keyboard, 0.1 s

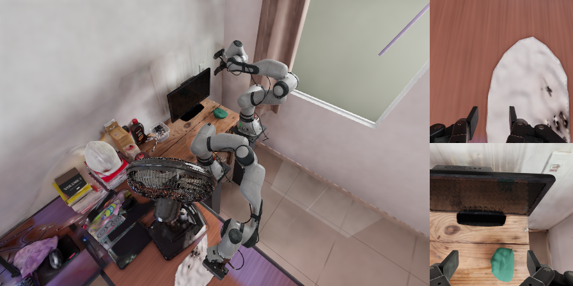R 26 1026 1591, -40 86 32, 61 -1 79, 89. L -16 1351 179, -32 90 -29, -80 -10 59, 44. Camera 1477, 0 78 63, 100 0 0

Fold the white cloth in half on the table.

L> d4 f19 w2 l1
